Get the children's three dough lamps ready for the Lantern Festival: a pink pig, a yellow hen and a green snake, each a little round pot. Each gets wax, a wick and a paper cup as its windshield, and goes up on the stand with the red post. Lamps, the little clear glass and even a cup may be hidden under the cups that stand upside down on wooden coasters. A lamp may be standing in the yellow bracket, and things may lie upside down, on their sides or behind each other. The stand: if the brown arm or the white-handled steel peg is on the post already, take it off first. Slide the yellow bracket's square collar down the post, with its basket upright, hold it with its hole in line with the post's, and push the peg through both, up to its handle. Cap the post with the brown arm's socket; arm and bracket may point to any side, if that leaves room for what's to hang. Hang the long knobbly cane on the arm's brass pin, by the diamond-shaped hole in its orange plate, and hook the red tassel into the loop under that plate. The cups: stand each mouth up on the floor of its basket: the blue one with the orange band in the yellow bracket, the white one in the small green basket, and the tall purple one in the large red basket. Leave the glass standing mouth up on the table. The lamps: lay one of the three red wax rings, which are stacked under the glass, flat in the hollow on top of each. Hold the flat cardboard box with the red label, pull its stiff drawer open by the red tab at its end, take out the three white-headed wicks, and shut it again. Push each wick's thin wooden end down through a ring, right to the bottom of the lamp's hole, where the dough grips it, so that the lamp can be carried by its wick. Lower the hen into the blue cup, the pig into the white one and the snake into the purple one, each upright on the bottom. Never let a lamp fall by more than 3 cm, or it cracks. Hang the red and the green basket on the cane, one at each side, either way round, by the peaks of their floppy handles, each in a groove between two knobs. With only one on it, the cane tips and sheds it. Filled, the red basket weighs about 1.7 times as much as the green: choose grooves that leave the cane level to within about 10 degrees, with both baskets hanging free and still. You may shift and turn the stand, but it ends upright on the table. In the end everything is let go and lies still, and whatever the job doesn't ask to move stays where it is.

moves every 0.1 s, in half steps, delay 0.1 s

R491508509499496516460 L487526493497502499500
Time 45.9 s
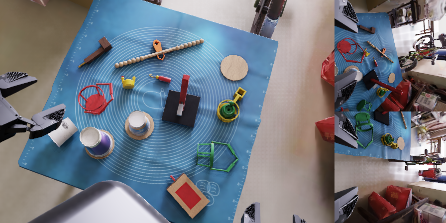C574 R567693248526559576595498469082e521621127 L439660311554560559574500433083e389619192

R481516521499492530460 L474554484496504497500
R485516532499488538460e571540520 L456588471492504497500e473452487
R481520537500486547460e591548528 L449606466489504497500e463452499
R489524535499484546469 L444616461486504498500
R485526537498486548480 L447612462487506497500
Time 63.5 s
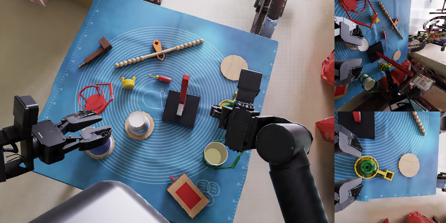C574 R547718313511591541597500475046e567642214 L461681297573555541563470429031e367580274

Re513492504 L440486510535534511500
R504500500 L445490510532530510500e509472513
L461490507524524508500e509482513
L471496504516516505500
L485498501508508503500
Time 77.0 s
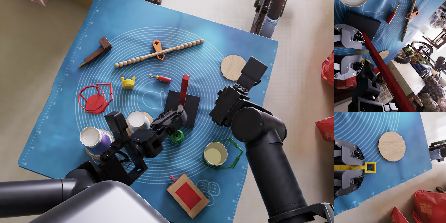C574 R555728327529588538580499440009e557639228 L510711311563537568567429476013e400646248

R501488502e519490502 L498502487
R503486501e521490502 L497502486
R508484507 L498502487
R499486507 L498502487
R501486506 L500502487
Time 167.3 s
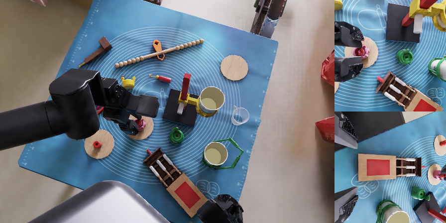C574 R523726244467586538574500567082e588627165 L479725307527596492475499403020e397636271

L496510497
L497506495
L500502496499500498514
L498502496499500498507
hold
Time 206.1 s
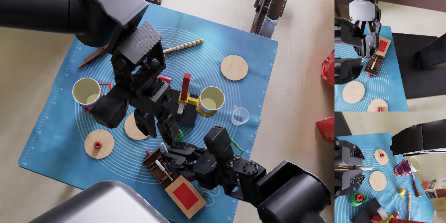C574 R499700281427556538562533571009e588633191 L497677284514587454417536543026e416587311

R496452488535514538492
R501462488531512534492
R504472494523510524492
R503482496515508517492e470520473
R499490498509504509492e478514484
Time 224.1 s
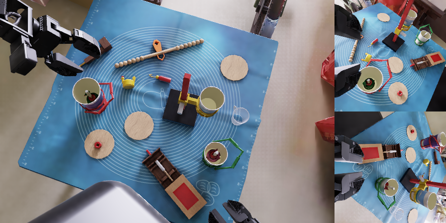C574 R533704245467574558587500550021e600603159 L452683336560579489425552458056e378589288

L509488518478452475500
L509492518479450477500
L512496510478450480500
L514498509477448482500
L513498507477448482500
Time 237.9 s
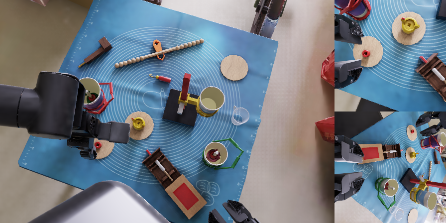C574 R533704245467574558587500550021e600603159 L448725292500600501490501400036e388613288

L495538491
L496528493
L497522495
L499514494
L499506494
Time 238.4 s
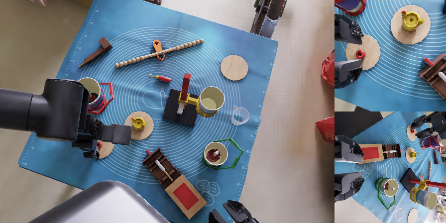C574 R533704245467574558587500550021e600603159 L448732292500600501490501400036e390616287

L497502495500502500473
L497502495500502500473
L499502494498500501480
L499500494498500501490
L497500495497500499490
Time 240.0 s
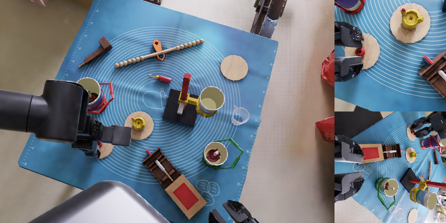C574 R533704245467574558587500550021e600603159 L447731291501600500490500401020e391616288

L544452511502512499490
L577462519502520499490
L600468523501524497490
L603472535501524497490
L589480555502518499490
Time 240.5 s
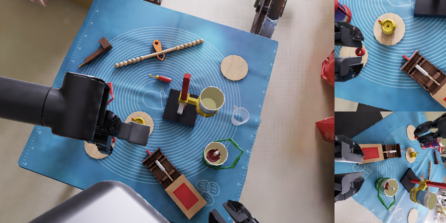C574 R533704245467574558587500550021e600603159 L462722294501600499476500403020e399616294

L575486572502512499490
L551490564502506499490
L536492549
L518498522
L507498510
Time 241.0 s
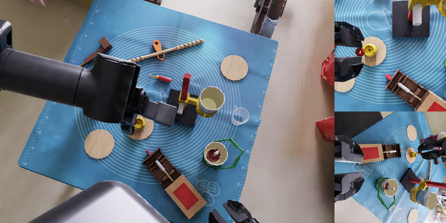C574 R533704245467574558587500550021e600603159 L477719307501600500469500405020e413614302

hold
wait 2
L509504500499500503490
L517508498
L514518497
L504526498
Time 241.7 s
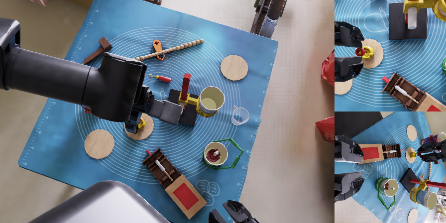C574 R533704245467574558587500550021e600603159 L479721308500600500469500405020e416614302

L498528496
L499524494
L500512496
L500504496
hold
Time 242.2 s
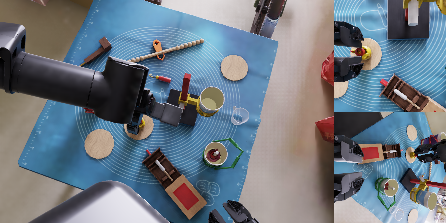C574 R533704245467574558587500550021e600603159 L479725308500600500469500405020e417617301

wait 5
L499508498
L499514498
L499510498
L499504498
L500500500500500500514
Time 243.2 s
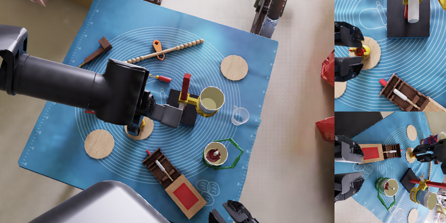C574 R533704245467574558587500550021e600603159 L479727307500600500469500405020e418617301

L500500500500500500507
hold
hold
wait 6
L500474500
L500448500
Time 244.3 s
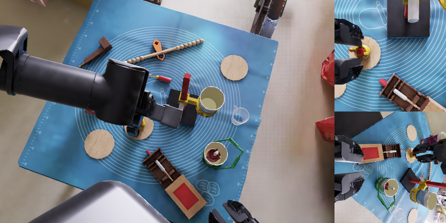C574 R533704245467574558587500550021e600603159 L479726306500600500469500405027e417617301

L509450495495506489500
L515468486488512481500
L512492467482520473500
L519506454477528464500
L512516449474528462500
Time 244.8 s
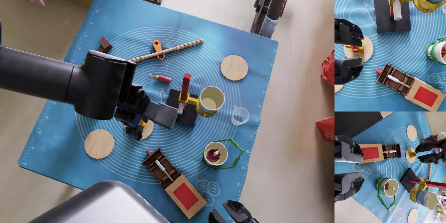C574 R533704245467574558587500550021e600603159 L484719300517598488457496410027e408611301

L513522451474528462500
L509526448473528464500
L510524445472528463500
L511522452476526465491
L510522454477524469491
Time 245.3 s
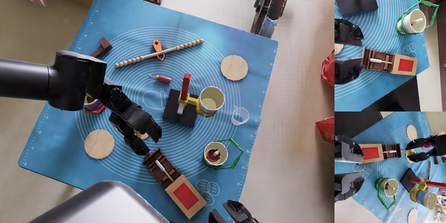C574 R533704245467574558587500550021e600603159 L490723287543580457432497426026e401614297

L510518466482518478493e531550482
L507514478488512486500e527542482
L506506490494504492500
L501504497
hold
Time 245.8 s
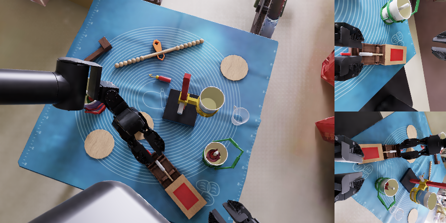C574 R533704245467574558587500550021e600603159 L492726280548567443424500435018e408623293

hold
hold
L503510489
L510520479500502500500
L509520478
L508516485
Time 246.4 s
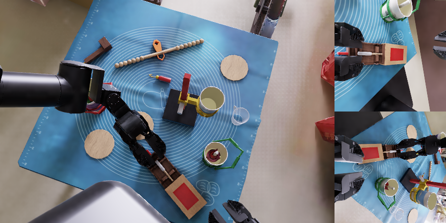C574 R533704245467574558587500550021e600603159 L493728278548566443423500436018e409625293

L504514491
L506512490
L501510493
L498508496
L496504500
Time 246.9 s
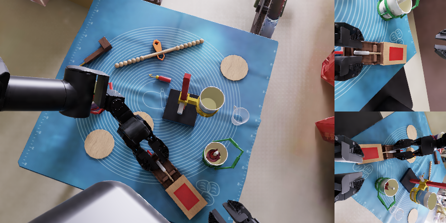C574 R533704245467574558587500550021e600603159 L495730275548566442423500436018e411627292

L496504502
L498504501501500502482
L498502501501500502482
L498502501500500500490
L496502502502500499493
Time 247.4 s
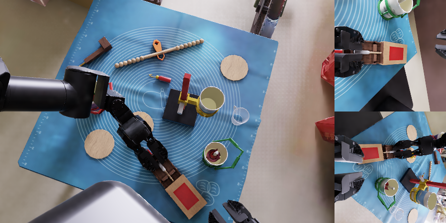C574 R533704245467574558587500550021e600603159 L495730275548566442423500436008e411627292

L498502501500500500493
L497502499501500502493
hold
hold
L496502505
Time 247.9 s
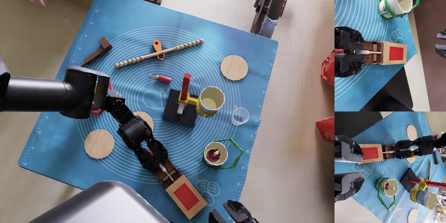C574 R533704245467574558587500550021e600603159 L495730275548566442423500436008e411626292

L496502505
L496502502
L496502502
L496502502
L497502504
L497502504
L496502502
L496502502
L496502502
L497502504
L497502504
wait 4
L496486506
L494470510
L496446509
L501428506501502497493
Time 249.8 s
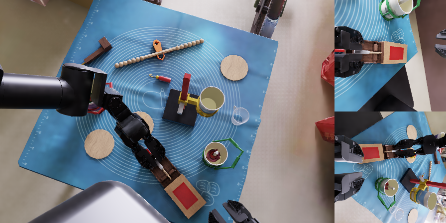C574 R533704245467574558587500550021e600603159 L493727276547568443423499436008e408624293

L499440512514510497493
L498456519527516500493
L496468522537522501493
L495470525546526501493
L493472526547528500493e475474499
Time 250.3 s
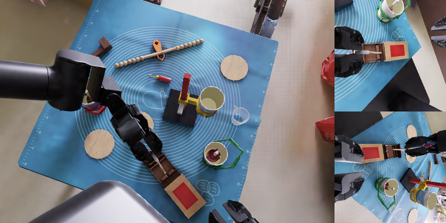C574 R533704245467574558587500550021e600603159 L490717283536583457414512450008e399613296

L495472525546528501493e478482496
L494474523545528504493
L493474522545528504493
L492474524547528503493
L490476521547528503493
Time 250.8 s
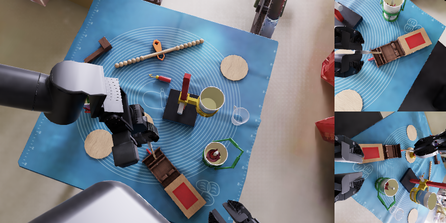C574 R533704245467574558587500550021e600603159 L487712291526596487405523479008e395608296

L491476518545528504493
L489478519545528504493
L490478521545528504493
L487478518545528504493
L488478520545528504493e485510483
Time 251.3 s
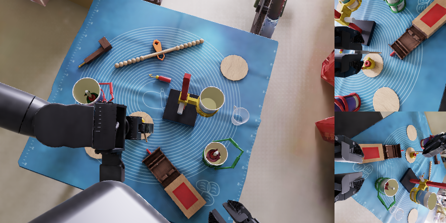C574 R533704245467574558587500550021e600603159 L483706299523594524403520514008e393608295

L487482518543528505493e484512481
L488486515541526506493
L485486514541526506493
L487498509532522506493
L486510507523516506493
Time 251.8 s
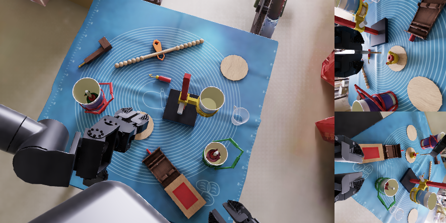C574 R533704245467574558587500550021e600603159 L481701307529579555409505542008e390609292

L494524501513508503493
L499538494
L503528492
L503510492
L505502493
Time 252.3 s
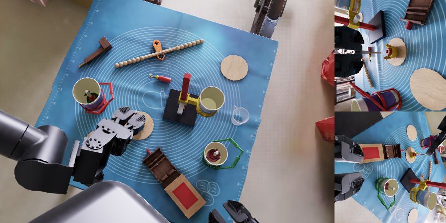C574 R533704245467574558587500550021e600603159 L479706308530574560411499546008e391612291

L505502493
L505500493
L504500494
L504500494
L504502494
L504502494
L504500494
L504500494
L504500494
L504500494
L504500494
L504502494
L502502495
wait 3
L501504497
L502506495
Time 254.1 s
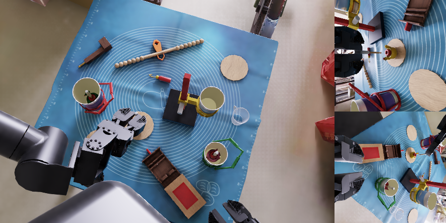C574 R533704245467574558587500550021e600603159 L479706307530575559411499546008e392613291

L500510496501500502493
L498510496
L498510496
L499510498
L499510498
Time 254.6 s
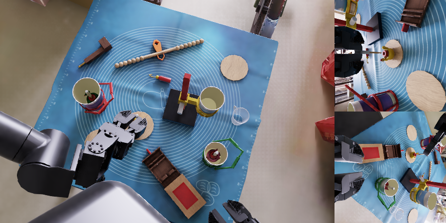C574 R533704245467574558587500550021e600603159 L479708306530575559411499547008e393614291

L498512501
L498512501
L500510500
L500510500
L500512500
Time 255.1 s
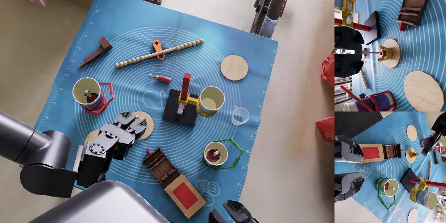C574 R533704245467574558587500550021e600603159 L479711306530575560411498546008e394616291

L498512501
L500510500
L500510500
L500510500
L498512501
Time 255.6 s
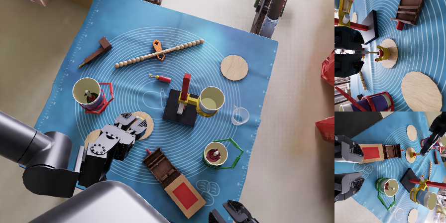C574 R533704245467574558587500550021e600603159 L479713306530575560411498546008e395617290

L500510500
L499510498
L499510498
L500512500
L500512500
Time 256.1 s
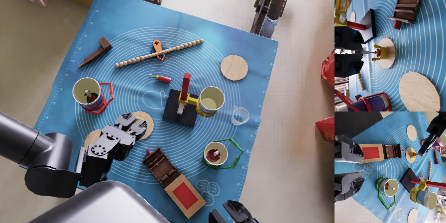C574 R533704245467574558587500550021e600603159 L479716307530574560411498546008e395618290

L499512498
L499512498
L499514498
L500500500
L500500500500500500493
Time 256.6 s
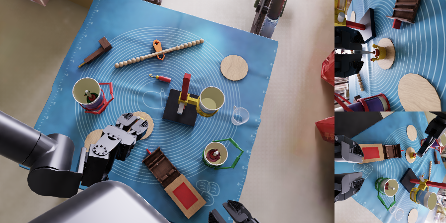C574 R533704245467574558587500550021e600603159 L480717307530574560411499546008e396619290

hold
hold
hold
hold
L498506501
L498510501
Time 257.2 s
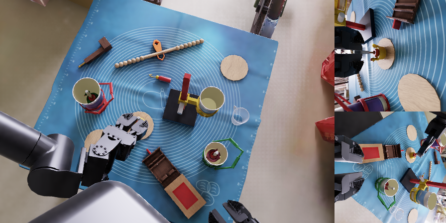C574 R533704245467574558587500550021e600603159 L480717307530574560411499546008e396619290

L499512498
L500500500500500500493
L500500500
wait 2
L499502498500500500517
L499502498500500500517
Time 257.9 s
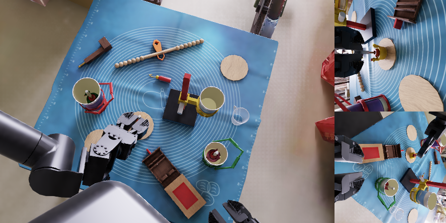C574 R533704245467574558587500550021e600603159 L480717308531573561411499545009e397620290

L499500498500500500513
L502498499500500500506
hold
hold
hold
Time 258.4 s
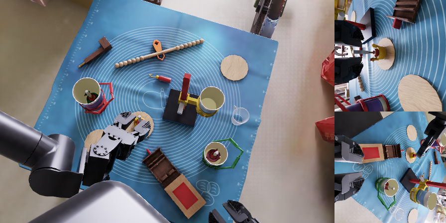C574 R533704245467575558587500550021e600603159 L480717308530573561411499545023e397619291

hold
L500496500485492506500
L500494500471484513500
L506480512464478514500
L506480512458476515500
L507478514457476513500
L508478516460478509500
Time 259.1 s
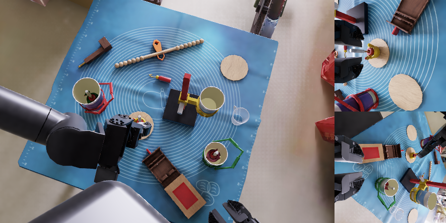C574 R533704245467575558587500550021e600603159 L479717305511593536405499530023e399614295

L506484517471482506500
L506488517479486504500
L504494507489494501500
L505494511e498504496
L502498504
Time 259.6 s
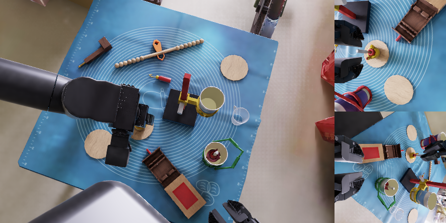C574 R533704245467575558587500550021e600603159 L480714307503599517402500519023e402610299

L497502504
L495502503
L496500505
L497500504
hold
L496500502
hold
L497500504
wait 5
L499506503500496500500
L500510504500494500500
L500508500
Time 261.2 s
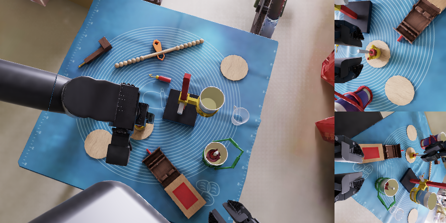C574 R533704245467575558587500550021e600603159 L480715308503598517402500517023e402611299

L503502496
L504500498500500500476
L504500498500500500476
L504500498500500500485
L504500498500500500492
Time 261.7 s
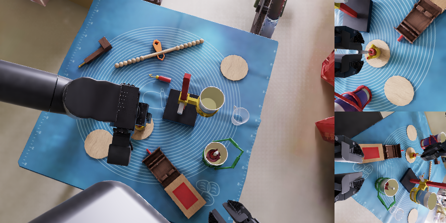C574 R533704245467575558587500550021e600603159 L480715308503598517401500516009e402611299

L504500498500500500492
L504500498499500498492
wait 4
L500478500
L500456500
L512436501
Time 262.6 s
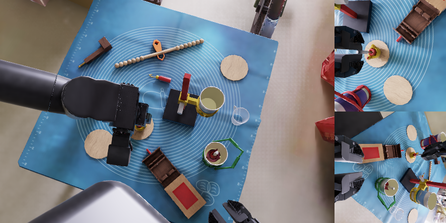C574 R533704245467575558587500550021e600603159 L479713307503599516401500516009e402611299

L521426501
L538412496
L549404495
L561398491
L560396490e533498517
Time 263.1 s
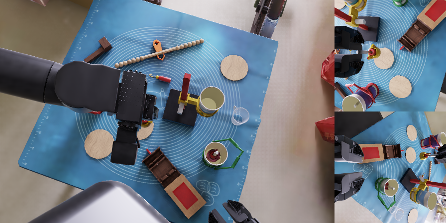C574 R533704245467575558587500550021e600603159 L486693305502599516401499516009e403606301

L559404492e540498517
L558416490
L563430495
L572438499
L580456506
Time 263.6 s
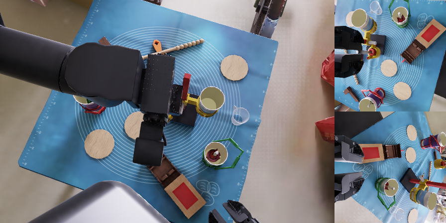C574 R533704245467575558587500550021e600603159 L502671303502599516401500516009e416604307

L588466509e588474522
L582480514e582468521
L574486521
L560504530
L556514534
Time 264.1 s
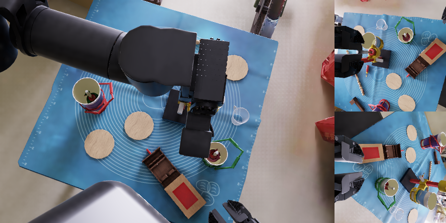C574 R533704245467575558587500550021e600603159 L522667307503599517401501516009e434600310

L542522542e540482504
L533524542e533480503
L520520539
L516516528
L511506512
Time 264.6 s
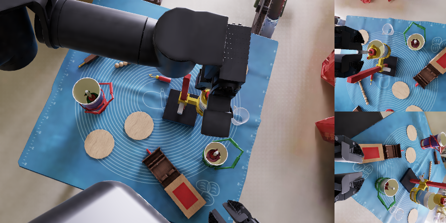C574 R533704245467575558587500550021e600603159 L529672316503599517401500516009e441598311

L505500504
hold
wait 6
L506500499502494504492
L510502497505488506492
L512504496507488505492
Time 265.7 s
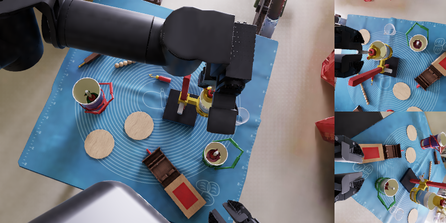C574 R533704245467575558587500550021e600603159 L531673317500598519401498512009e445598310

L510506497505488506492
L504520498503492505492e523494497
L501536497e514498497
L495548503
L496556500
